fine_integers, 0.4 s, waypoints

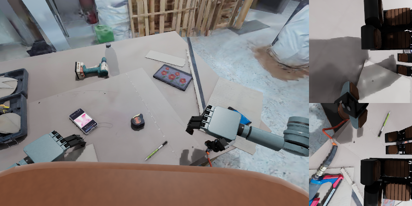R 325 -198 143, 2 -2 -100, -77 -64 0, 58, tips -74 -68 112, -85 -135 118, -63 -149 116, -14 -81 61, 5 -92 52. L 264 366 17, -2 15 -99, 97 -24 -6, 100, tips -72 58 116, -97 170 112, -73 184 109, -12 82 61, 8 92 53. Base. Camera 60 -2 687, 61 -1 -79, 3 -100 3
32489,-19808,14326,28344,-13245,451,5794,-7380,-6799,11228,-8524,-13490,11828,-6339,-14937,11592,-1415,-8134,6094,546,-9170,5227,26418,36567,1664,-23737,-18481,-1109,9951,-7188,5827,11596,-9667,17038,11238,-7312,18384,10888,-1204,8225,6096,838,9156,5292,0,0,0

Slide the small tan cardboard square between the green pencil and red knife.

32491,-19793,14340,28360,-13227,448,5999,-7365,-6817,11212,-8489,-13420,11818,-6305,-14862,11586,-1417,-8165,6166,548,-9190,5284,26857,34709,1665,-23874,-18336,-1203,10006,-7067,5788,11584,-9643,16990,11250,-7295,18345,10901,-1203,8221,6086,838,9150,5274,0,1,5
